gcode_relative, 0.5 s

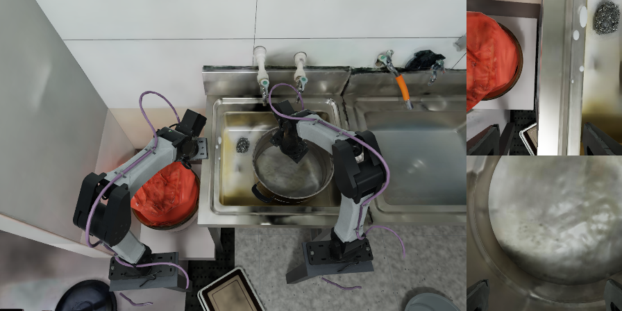R 360 -196 210, 15 -5 -99, -72 -69 -8, 74. L 343 130 283, 39 -8 -92, -2 -100 8, 53. Camera -127 23 1137, 46 -2 -89, -7 -100 -1

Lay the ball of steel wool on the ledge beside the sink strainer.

T1 G91 G1 X49.7 Y113.7 Z-24.6 A-6.3 B-4.9 C3.2 S74.4
T2 G91 G1 X-8.6 Y79.9 Z23.9 A1.0 B-0.3 C0.1 S54.1
